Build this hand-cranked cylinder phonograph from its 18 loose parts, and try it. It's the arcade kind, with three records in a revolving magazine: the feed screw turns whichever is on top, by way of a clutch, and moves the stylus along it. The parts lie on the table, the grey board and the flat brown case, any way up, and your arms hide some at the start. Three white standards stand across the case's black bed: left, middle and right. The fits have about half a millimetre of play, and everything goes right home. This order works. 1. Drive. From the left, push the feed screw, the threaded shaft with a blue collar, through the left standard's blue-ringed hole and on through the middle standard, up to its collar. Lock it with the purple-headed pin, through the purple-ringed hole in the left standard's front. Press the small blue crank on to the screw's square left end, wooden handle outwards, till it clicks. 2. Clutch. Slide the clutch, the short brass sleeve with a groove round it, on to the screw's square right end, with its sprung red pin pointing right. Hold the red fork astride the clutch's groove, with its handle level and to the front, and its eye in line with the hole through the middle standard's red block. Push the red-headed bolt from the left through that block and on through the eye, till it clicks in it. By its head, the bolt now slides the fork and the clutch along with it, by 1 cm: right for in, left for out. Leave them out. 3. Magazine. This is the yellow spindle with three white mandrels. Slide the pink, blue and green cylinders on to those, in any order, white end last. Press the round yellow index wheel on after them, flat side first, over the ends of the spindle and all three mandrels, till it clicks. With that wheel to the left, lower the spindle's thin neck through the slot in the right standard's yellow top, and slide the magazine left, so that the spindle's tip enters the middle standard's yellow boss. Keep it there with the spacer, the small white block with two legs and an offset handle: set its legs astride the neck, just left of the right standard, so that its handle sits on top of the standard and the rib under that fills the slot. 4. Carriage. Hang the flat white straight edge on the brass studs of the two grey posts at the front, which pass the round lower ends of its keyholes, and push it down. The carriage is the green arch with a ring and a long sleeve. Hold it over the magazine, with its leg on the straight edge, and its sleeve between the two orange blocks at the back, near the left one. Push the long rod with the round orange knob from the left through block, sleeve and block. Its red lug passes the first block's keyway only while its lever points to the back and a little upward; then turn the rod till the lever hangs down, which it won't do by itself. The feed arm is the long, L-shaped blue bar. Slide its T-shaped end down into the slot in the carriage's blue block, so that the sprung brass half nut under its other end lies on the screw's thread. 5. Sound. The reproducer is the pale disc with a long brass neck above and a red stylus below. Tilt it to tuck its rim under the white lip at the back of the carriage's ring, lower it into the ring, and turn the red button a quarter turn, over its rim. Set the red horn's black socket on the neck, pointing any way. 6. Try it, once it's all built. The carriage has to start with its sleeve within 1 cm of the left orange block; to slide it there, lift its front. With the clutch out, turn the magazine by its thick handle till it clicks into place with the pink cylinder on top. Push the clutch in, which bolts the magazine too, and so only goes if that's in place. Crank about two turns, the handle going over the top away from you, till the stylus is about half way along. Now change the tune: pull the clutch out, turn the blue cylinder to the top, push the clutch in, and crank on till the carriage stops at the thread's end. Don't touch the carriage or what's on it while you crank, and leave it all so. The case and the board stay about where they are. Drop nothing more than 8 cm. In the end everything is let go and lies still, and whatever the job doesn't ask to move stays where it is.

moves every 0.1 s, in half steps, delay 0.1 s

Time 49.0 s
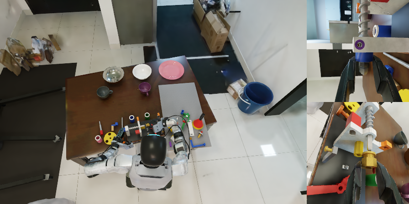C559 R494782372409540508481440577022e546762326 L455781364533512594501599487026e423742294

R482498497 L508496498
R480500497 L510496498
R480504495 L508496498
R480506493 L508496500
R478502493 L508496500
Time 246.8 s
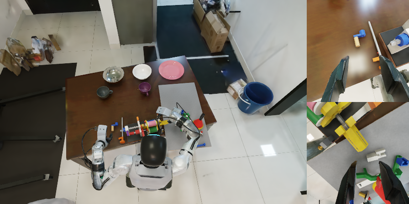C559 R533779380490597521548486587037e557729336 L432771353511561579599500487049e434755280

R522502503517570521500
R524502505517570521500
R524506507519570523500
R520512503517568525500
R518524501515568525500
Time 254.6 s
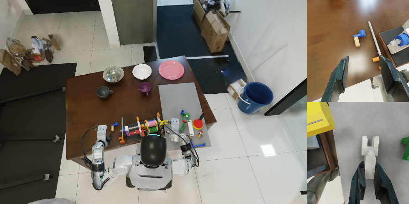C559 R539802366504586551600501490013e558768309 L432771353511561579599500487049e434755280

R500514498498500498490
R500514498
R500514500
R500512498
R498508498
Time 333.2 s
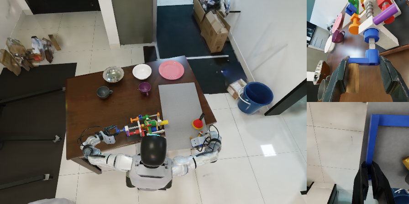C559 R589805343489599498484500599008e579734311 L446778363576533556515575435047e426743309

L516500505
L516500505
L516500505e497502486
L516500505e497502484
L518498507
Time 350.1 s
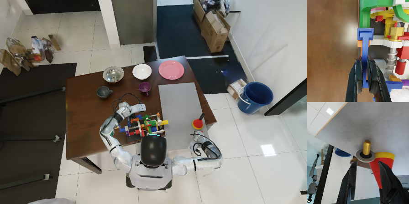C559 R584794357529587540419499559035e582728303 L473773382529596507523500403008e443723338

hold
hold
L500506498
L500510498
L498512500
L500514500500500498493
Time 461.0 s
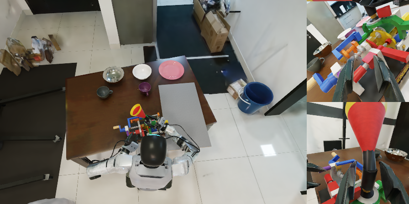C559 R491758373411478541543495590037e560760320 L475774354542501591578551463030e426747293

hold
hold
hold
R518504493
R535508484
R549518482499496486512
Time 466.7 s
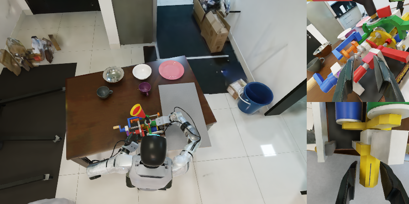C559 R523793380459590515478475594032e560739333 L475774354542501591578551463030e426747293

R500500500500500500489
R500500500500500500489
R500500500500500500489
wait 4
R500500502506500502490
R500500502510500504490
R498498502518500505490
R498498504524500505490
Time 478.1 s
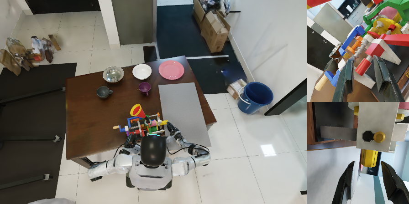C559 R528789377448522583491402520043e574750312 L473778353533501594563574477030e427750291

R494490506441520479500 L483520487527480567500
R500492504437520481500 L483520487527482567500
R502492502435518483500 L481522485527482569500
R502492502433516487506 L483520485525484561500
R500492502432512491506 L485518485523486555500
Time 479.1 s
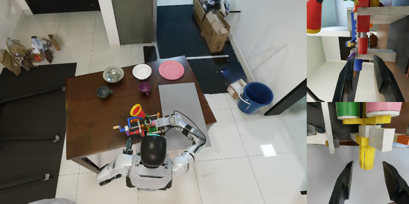C559 R525785378470592525482468593049e565736330 L466785349514488598497599512030e436759286

R508486510450494506500 L506502496
R512488507462494506500 L506500496
R512488509472494505500 L506502496
R510490508486498505500 L504500498
R510490508
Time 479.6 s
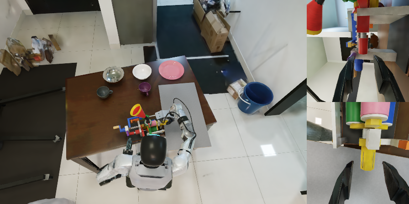C559 R524783379465593492477500597049e552735338 L467785349514488598495599513030e436759287

R506490506
R502492506
R502492506
R500492506
R500492504
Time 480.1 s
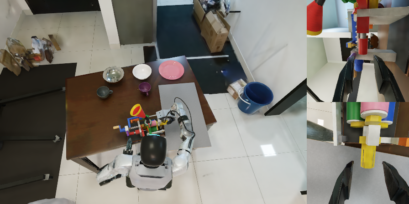C559 R525783379465593491477501597049e550735339 L467785349515488598495599513030e436759287

R500494504
hold
hold
hold
hold
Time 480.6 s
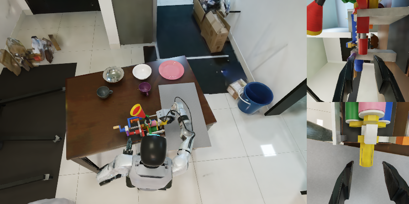C559 R526782380464593492478500597049e550734339 L467785349515488598495599513030e436759287

L503498514
L505496528
L506496536
L503498532
L501498526
L499500522
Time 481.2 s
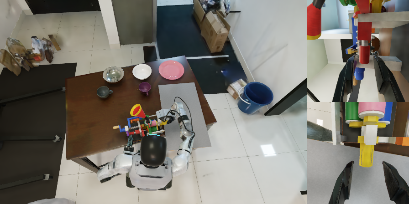C559 R525782380464593492478500597049e550734339 L469784355516487598495599514030e437760290

L499500520
L499500520
L497500520
L495500518
L495500514
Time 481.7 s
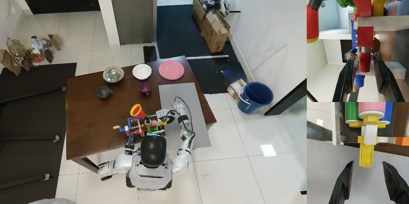C559 R525782380464593492478500597049e550734339 L470783358516487598495599514030e437761293

L494502510
L494502506
L494502504
L494500504
L494502504
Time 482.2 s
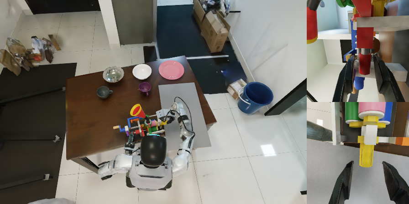C559 R525782380464593492477500597049e550734339 L470783359516488598495599513030e437761294

L496500504
L496500502
hold
L498500500500500500477
L498500500500500500477
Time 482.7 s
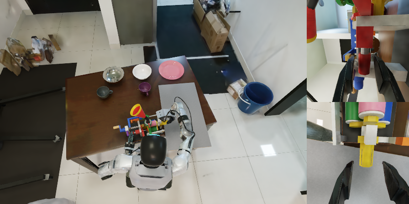C559 R525782380464593492477500597049e550734339 L469783360515488598496599513025e437761294

L500500500500500500489
L498500500500500500489
L498500500500500500489
hold
hold
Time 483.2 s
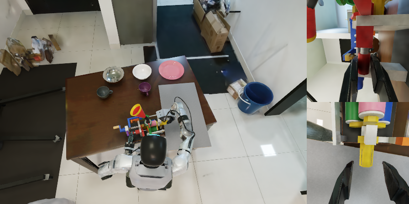C559 R525782380464593492477500597049e550734339 L469783360515488598496599513019e437761294

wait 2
L506498500502502498490
L512496501502504496490
L520494501502506494490
L526492501504508494490
L530490501504508492490
L532488501504508492490
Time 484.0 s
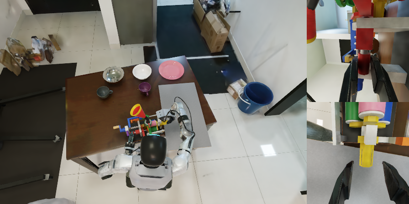C559 R525782380464593492477500597049e550734339 L470784360516488598497599513019e437761294

L530488501504506494490
L528488501504506494490
L526488501504506496490
L526490501504506496490
L524490501504506496490
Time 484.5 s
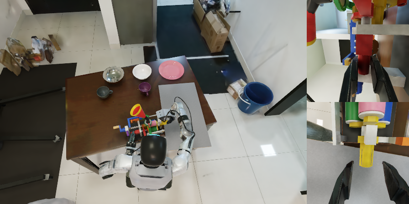C559 R525782380464593492477500597049e550734339 L472784361516488598497599512019e438762295

L524490499504506494490
L518492499504506496490
L512494499502504498490
L510494500
L506496500502502500490
L502498500500500502490
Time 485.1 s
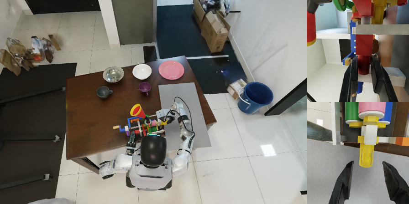C559 R525782380464593492477500597049e550734339 L472784361515488598496599512019e439762295

hold
hold
hold
hold
L502500500
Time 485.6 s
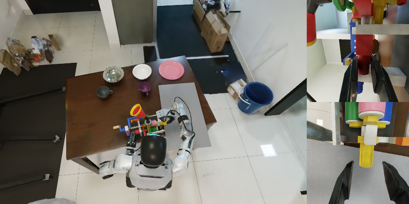C559 R525782380464593492477500597049e550734339 L472783361515488598496599512019e439762295

hold
L500500500500500500516
L500500500500500500515
L502500500500500498511
hold
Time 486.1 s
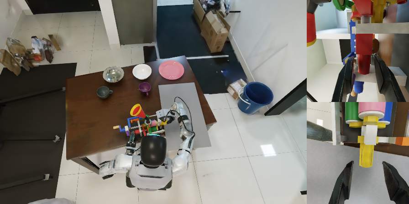C559 R525782380464593492477500597049e550734339 L471783361515489598495599512032e439762295

hold
hold
hold
hold
hold
hold
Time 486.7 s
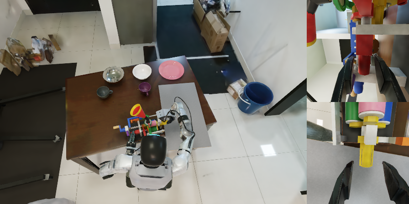C559 R525782380464593492477500597049e550734339 L472783361515488598496599512033e438762294

hold
L487502487
L477504471
L470502449500500500505
L469498435500502500505
L480496451
L484490451498502498500
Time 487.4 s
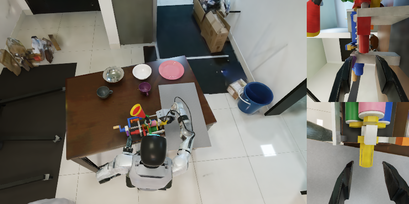C559 R525782380464593492477500597049e550734339 L466784351515489598495599512037e435759288

L483488439
L481488425496502498500
L473480433496502496500
L461476440494504496500
L454474446492502496500
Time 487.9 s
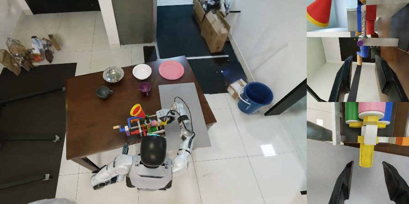C559 R525782380464593492477500597049e550734339 L461781338516490598496599511037e431751281

L445476482490502496500
L441474517490502494500
L440476535490500494500e473442519
L446484546490498494500e481456521
L453488560492498496500
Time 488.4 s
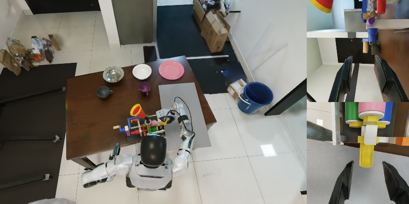C559 R525782380464593492477500597049e550734339 L449775338518496598497600505037e424737282

L457490566494500498500
L468498541494498498500
L472500535494496500500
L476502535494496502500
L476500537494498502500
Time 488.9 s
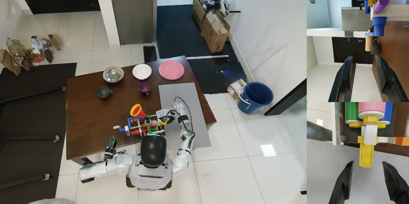C559 R525782380464593492477500597049e550734339 L443772348519498598500600502037e422733287

L477500531
L481502523
L483502521
L485502519
L485500519
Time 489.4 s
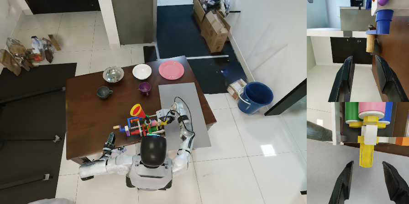C559 R525782380464593492477500597049e550734339 L440772354519499598501600501037e421733290

L485500519
L485500519
L485500517
L486500511
L488500507
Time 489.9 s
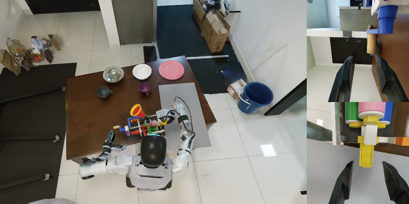C559 R525782380464593492477500597049e550734339 L440772357519500598500600500037e421733291

L488500505
L488500505
L488500505
L492498504
L496498502
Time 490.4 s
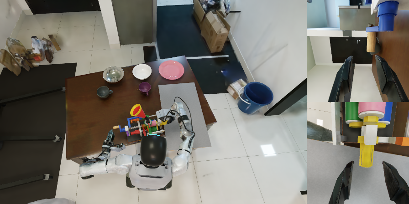C559 R525782380464593492477500597049e550734339 L438772358518500598500600500037e421733291

hold
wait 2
L503504514
L505510528
L508514534
L507518526
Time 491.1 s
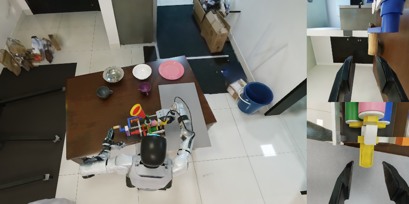C559 R525782380464593492477500597049e550734339 L439772361518499598500600501037e421735293

L507514520
L507510518
L507508514
L507510514
L507508514
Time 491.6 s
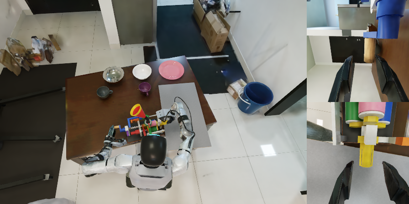C559 R525782380464593492477500597049e550734339 L439775366517500599499600500037e422738295

L507508514
L506506510
L506504504
L506502500
L506502500
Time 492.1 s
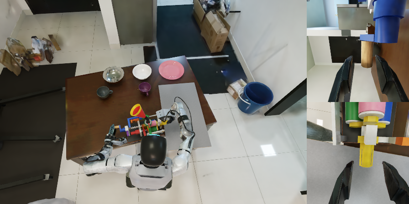C559 R525782380464593492477500597049e550734339 L439776368517501599499600499037e423740296

L506502500
L506502500
L506500500
hold
L502500500500502500469
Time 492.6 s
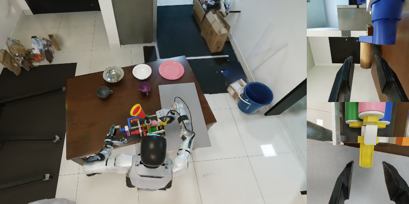C559 R525782380464593492477500597049e550734339 L440776368518501598499600499037e423740296

L502500500500502500469
L500500500500502500482
L500498500500500502492
L500498500500500502492
L500498500500500502492
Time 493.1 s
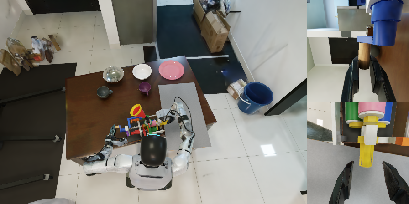C559 R525782380464593492477500597049e550734339 L440776368518501598499600499016e423741296

hold
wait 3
L498512506
L496522510
L496532510
L498536506
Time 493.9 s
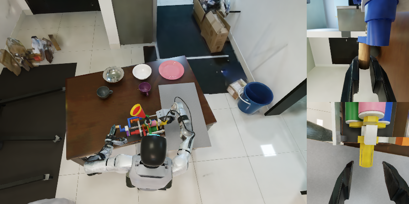C559 R525782380464593492477500597049e550734339 L440778369518501598498600499016e423742297

L500536498
L502536492
L503532486
L505530480
L507524474
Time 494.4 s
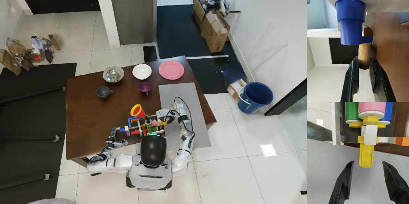C559 R525782380464593492477500597049e550734339 L440784368518500598498600500016e426747298

L509522468
L510512463
L512506463
L512496465
L513488467
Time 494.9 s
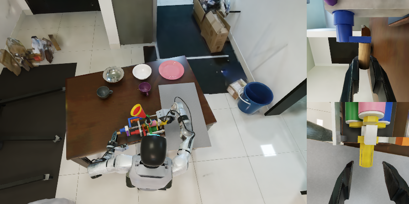C559 R525782380464593492477500597049e550734339 L441787362518501598498600500016e426748294

L511482471
L511476477
L509470484
L507466488
L504464498
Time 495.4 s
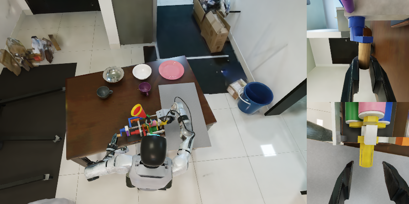C559 R525782380464593492477500597049e550734339 L443782356519501598497600499016e424743291

L502466504
L501468512
L499470516
L497476522
L495480528
